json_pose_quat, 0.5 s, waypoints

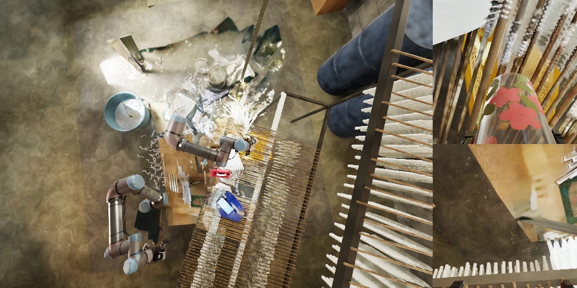R 375 -411 425, 50 -2 -87, 1 100 -2, 88. L 644 588 381, 38 19 -91, -44 90 0, 70. Camera 410 420 1510, -3 6 -100, 91 42 0
{"right": {"position": [0.375, -0.411, 0.425], "rotation": [0.257, 0.000, 0.966, -0.010], "gripper": 0.088}, "left": {"position": [0.644, 0.588, 0.381], "rotation": [0.209, -0.221, 0.951, 0.051], "gripper": 0.070}}

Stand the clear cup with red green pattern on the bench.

{"left": {"position": [0.637, 0.583, 0.428], "rotation": [0.210, -0.221, 0.951, 0.051], "gripper": 0.029}}
